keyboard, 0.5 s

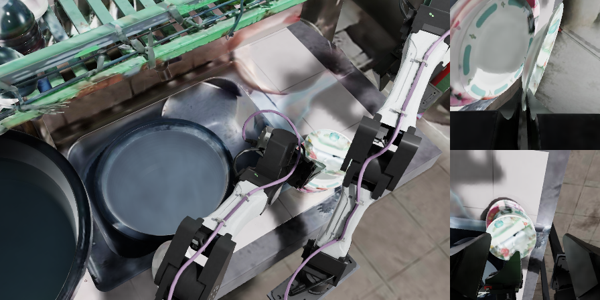R 382 778 628, 27 93 24, 62 2 -79, 86. L 224 937 547, 61 53 59, 39 -85 35, 4. Camera 1017, 0 85 53, 100 0 0

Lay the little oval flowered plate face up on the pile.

L> a1 f3 x4
